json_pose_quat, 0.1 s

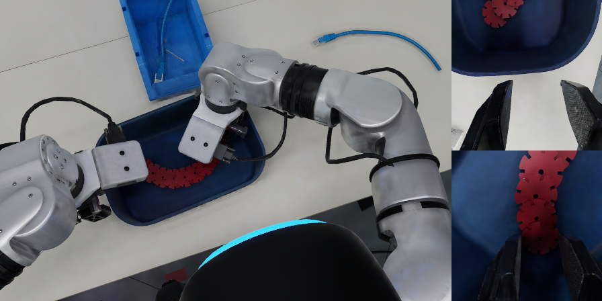R 299 -37 17, -15 13 -98, 69 72 -1, 31. L 242 149 97, 0 -12 -99, -100 -1 1, 42. Camera 75 26 693, 28 -10 -96, -32 -95 0
{"right": {"position": [0.299, -0.037, 0.017], "rotation": [0.094, -0.373, -0.922, -0.031], "gripper": 0.031}, "left": {"position": [0.242, 0.149, 0.097], "rotation": [0.046, 0.709, -0.703, 0.042], "gripper": 0.042}}

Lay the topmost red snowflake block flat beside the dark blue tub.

{"right": {"position": [0.298, -0.036, 0.020], "rotation": [0.094, -0.377, -0.921, -0.031], "gripper": 0.025}, "left": {"rotation": [0.046, 0.709, -0.702, 0.042], "gripper": 0.040}}
